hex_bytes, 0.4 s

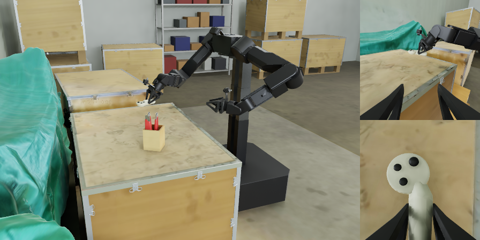R -197 563 1881, -54 76 -35, -54 0 84, 32. L 168 519 1708, -90 -8 42, 42 0 91, 49. Base. Camera 628, 0 34 94, 100 0 0

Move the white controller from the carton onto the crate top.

8F860A96A8008077E9D9D8008008008008008007EF800800800
